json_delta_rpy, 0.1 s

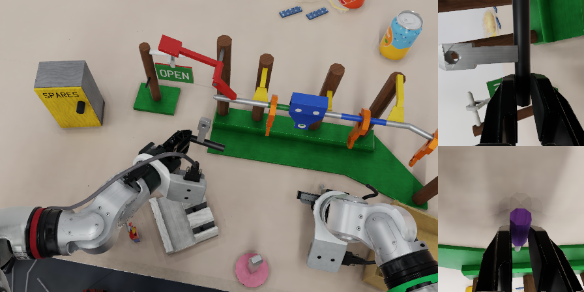R 323 -185 23, 40 4 -92, -3 100 3, 14. L 365 62 97, 89 -33 -33, -30 16 -94, 12. Camera 75 -59 662, 45 10 -89, 22 -97 0

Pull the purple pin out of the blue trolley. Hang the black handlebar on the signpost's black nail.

{"right": {"position": {"x": -0.3, "y": -0.1, "z": -3.0}, "rotation": {"roll": -0.1, "pitch": -0.1, "yaw": 0.1}, "grip": 0.00}, "left": {"position": {"x": 3.9, "y": 15.0, "z": -1.0}, "rotation": {"roll": 0.6, "pitch": 0.2, "yaw": 0.3}, "grip": 0.00}}
